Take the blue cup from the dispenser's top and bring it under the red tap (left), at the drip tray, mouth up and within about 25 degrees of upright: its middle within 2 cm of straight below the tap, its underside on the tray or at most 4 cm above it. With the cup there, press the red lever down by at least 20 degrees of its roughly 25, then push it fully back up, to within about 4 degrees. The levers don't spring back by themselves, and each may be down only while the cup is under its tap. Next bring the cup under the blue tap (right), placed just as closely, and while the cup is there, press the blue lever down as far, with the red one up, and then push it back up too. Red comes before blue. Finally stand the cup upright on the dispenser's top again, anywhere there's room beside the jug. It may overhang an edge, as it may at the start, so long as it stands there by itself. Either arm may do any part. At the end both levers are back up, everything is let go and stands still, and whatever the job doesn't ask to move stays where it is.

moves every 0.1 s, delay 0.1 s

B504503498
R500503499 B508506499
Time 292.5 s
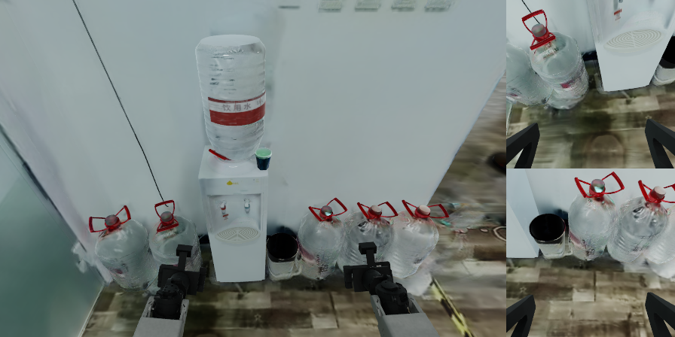C538 R583695363505562578599488502089e577663212 L443694362493561579599515497089e449663210 E500538

R501503499 B512509500
R500502499 B515511500
B516512500
B516512500
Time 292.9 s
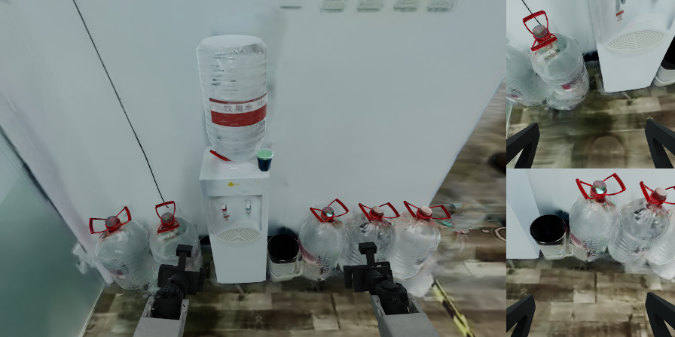C537 R585685363506562578599488502089e578653212 L445684362494561579599515496089e451653210 E500538

B516513500
B516513500
B516513500
B516512500
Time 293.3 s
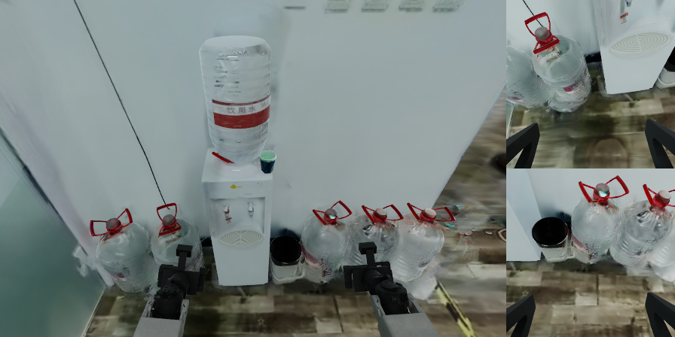C537 R586685367505562578599488503089e581652216 L446684365493561579599515497089e454652213 E500538

B517512500
B517512500
B517512500
B516513500
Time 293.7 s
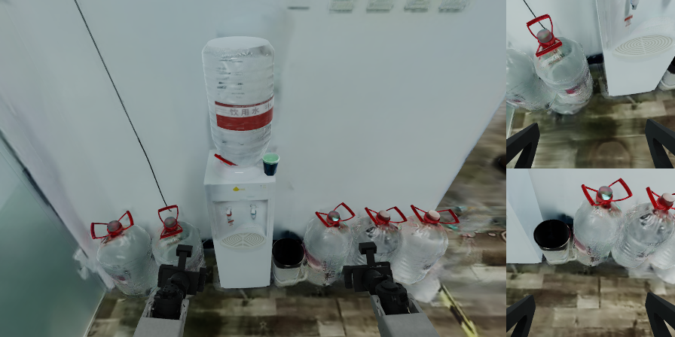C538 R584688364506562578599488501089e576656213 L444688363494561579599515496089e449656212 E500538

B516513500
B516513500
B516512500
B516512500
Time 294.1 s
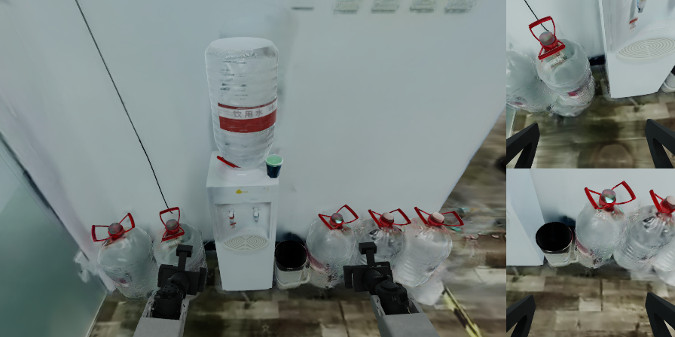C537 R587690361506562578599488502089e580658210 L447689360494561579599515496089e452658208 E500538

B516512500
B516512500
B516513500
B517513500
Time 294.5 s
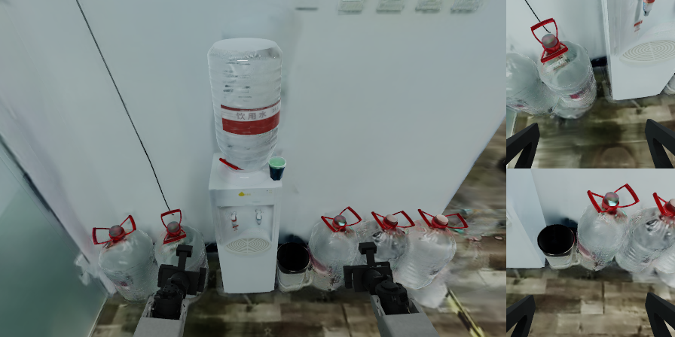C537 R580687367506562578599488501089e572655215 L440686366494561579599515496089e444655214 E500538

B517513500
B517512500
B516512500
B516512500
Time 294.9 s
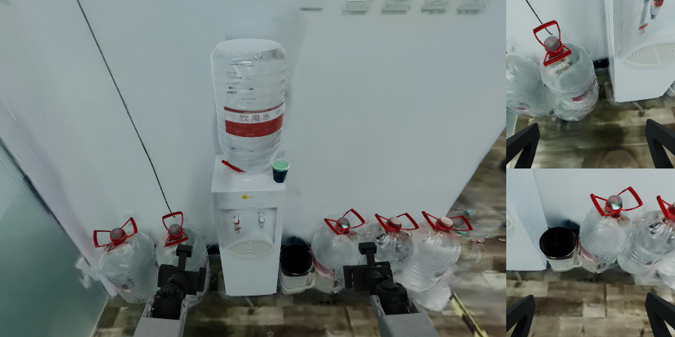C537 R584683368506562578599488501089e577651217 L444682367494561579599515496089e449651216 E500538

B516512500
B516513500
B516513500
B516513500
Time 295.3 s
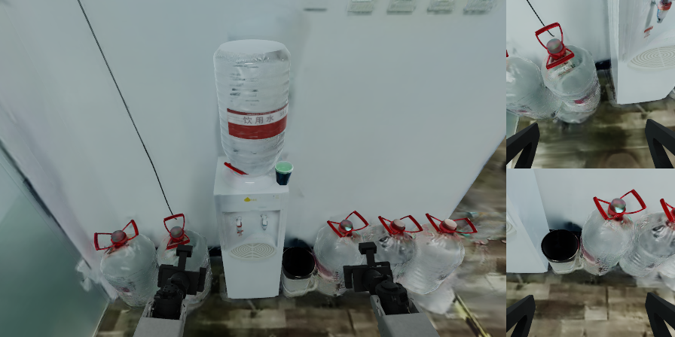C538 R580691363506562578599488502089e574659212 L440690362494561579599515496089e446659210 E500538

B516512500
B516512500
B517512500
B517512500
